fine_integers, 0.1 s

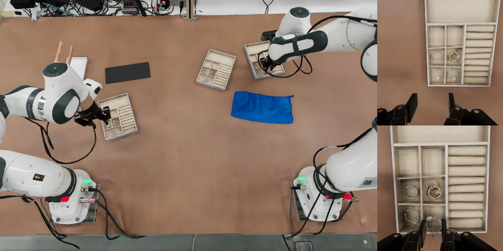R 570 -396 47, -1 0 -100, 18 -98 0, 26. L 242 401 130, -11 -3 -99, 30 -95 -1, 50. Camera -113 14 1035, 35 1 -93, -1 -100 -1
56963,-39609,4659,-31260,-2876,76,2607,24182,40065,12993,30915,4788,-1775,4993

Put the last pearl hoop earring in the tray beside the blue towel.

57284,-39472,3960,-31269,-2866,105,14,24213,40136,12961,30907,4746,-1718,5030
